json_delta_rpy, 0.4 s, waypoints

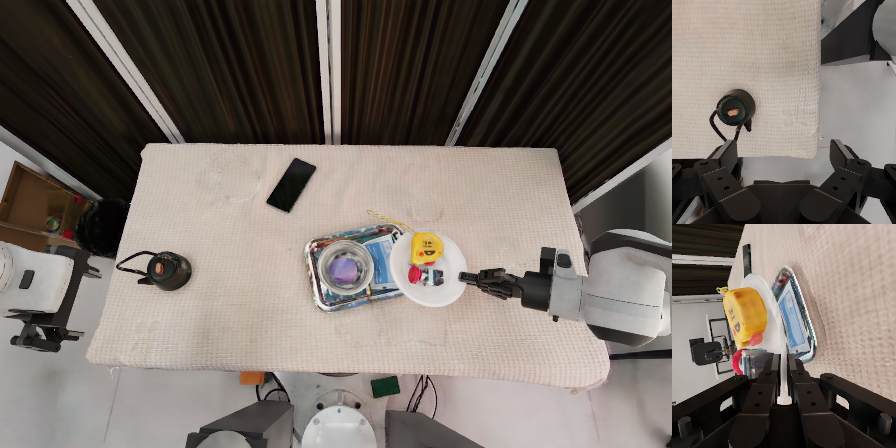R 416 -245 119, 23 87 -45, -14 -42 -89, 6. L 279 436 318, 0 0 -100, -100 -2 0, 85. Camera 217 30 897, 37 3 -93, 8 -100 0

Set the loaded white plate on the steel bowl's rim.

{"right": {"position": {"x": 6.6, "y": 136.7, "z": -0.1}, "rotation": {"roll": -0.7, "pitch": -0.9, "yaw": 6.5}, "grip": 0.00}, "left": {"position": {"x": 0.0, "y": 0.1, "z": 0.0}}}
